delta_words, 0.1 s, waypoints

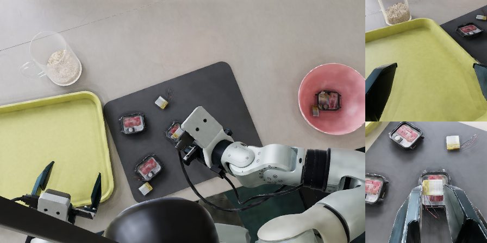R 1 916 147, -63 67 39, 63 15 76, 20. L -194 906 78, 21 31 93, 97 5 -24, 82. Camera 946, 0 98 19, 100 0 0

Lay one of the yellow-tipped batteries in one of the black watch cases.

R down 6 away 3 tipright 1 close 12 L right 0
